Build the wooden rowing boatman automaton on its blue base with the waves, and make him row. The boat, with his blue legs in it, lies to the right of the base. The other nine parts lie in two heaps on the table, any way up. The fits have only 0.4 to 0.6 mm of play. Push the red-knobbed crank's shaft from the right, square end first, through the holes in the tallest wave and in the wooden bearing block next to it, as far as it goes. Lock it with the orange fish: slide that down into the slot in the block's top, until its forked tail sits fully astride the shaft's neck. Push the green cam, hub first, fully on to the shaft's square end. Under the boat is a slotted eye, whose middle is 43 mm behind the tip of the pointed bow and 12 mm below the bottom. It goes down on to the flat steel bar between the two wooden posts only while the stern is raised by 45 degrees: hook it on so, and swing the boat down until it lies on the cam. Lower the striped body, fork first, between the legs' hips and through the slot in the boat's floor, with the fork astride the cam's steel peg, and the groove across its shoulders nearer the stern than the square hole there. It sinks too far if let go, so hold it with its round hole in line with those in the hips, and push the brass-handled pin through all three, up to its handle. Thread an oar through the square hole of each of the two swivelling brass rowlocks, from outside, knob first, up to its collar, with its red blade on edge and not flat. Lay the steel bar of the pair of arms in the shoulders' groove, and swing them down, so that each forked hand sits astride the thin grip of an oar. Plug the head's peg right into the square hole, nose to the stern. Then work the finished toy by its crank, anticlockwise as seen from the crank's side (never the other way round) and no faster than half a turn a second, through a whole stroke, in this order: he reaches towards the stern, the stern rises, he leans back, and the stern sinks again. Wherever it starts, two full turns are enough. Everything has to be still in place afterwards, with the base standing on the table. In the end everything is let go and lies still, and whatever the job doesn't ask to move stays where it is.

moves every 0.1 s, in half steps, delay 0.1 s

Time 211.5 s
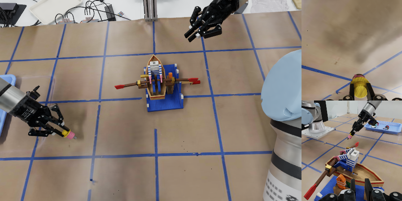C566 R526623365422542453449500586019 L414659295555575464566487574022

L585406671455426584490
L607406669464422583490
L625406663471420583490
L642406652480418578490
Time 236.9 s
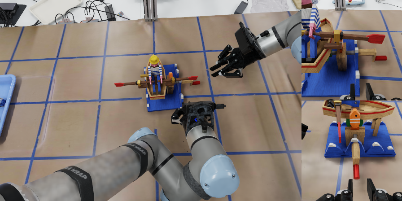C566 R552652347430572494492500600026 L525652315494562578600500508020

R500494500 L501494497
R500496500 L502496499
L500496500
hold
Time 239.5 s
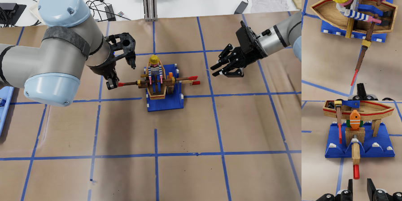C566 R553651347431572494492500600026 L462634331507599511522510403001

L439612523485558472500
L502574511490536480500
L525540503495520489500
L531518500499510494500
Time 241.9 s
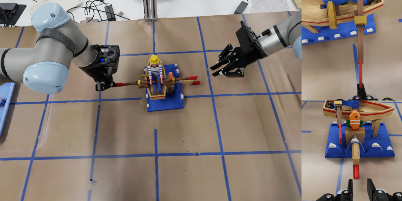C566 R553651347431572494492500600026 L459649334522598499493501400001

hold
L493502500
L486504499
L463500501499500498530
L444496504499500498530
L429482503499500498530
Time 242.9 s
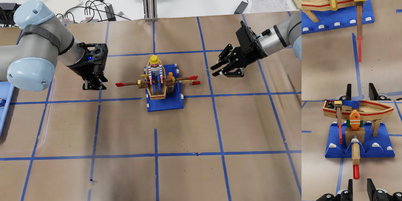C566 R553651347431572494492500600026 L449647335523597498493500400030

L487488501
L491492501
L496494500
hold
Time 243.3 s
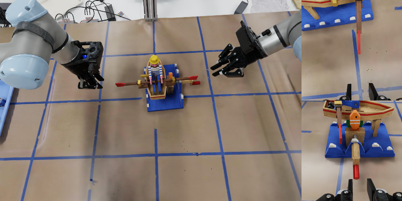C566 R553651347431572494492500600026 L447646335522597498493500400030

hold
hold
hold
hold
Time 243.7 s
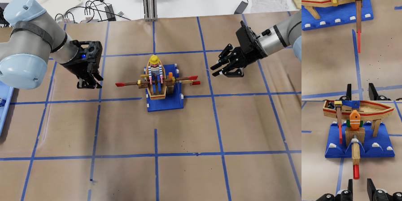C566 R553651347431572494492500600026 L446645335522597498493500400030

hold
hold
hold
hold
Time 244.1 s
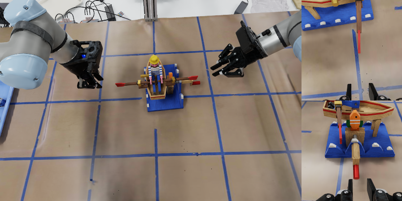C566 R553651347431572494492500600026 L446645335522597498493500400030

hold
hold
hold
hold
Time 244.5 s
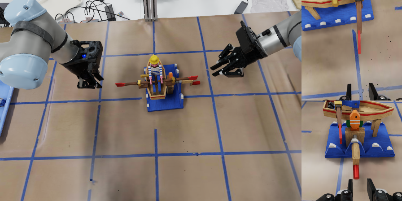C566 R553651347431572494492500600026 L447645335522597499493500400030

hold
hold
hold
hold
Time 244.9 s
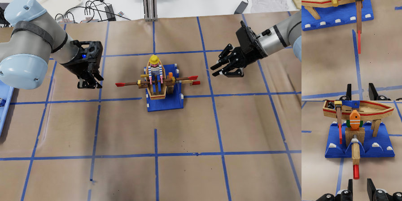C566 R553651347431572494492500600026 L447645335522597498493500400030

done
